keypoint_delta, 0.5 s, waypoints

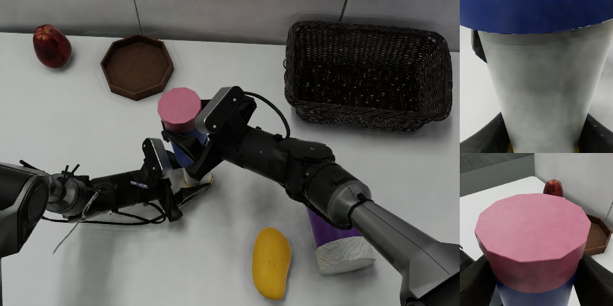R -66 730 381, -78 36 52, 56 1 83, 58. L -57 926 376, 85 39 35, 37 1 -93, 48. Camera 951, 0 91 41, 100 0 0

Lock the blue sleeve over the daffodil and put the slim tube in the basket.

R499504502509505511498503492 L500500500496500510505500489
